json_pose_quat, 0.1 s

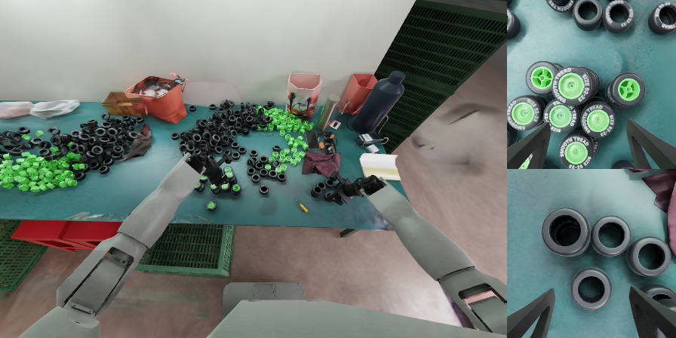R 551 -335 60, 30 34 -89, 75 -67 0, 72. L 615 210 110, 24 -38 -90, -83 -55 1, 73. Base. Head 0 56. Camera 162 60 867, 55 0 -83, 0 -100 0
{"right": {"position": [0.551, -0.335, 0.060], "rotation": [0.096, -0.888, -0.397, -0.213], "gripper": 0.072}, "left": {"position": [0.615, 0.210, 0.110], "rotation": [0.111, 0.858, -0.460, 0.200], "gripper": 0.073}, "base": [0.000, 0.000, 0.000], "head": [0.000, 0.979]}

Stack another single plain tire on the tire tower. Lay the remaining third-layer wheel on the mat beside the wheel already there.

{"right": {"position": [0.550, -0.335, 0.060]}, "left": {"position": [0.653, 0.188, 0.114], "rotation": [0.111, 0.852, -0.470, 0.204], "gripper": 0.072}}
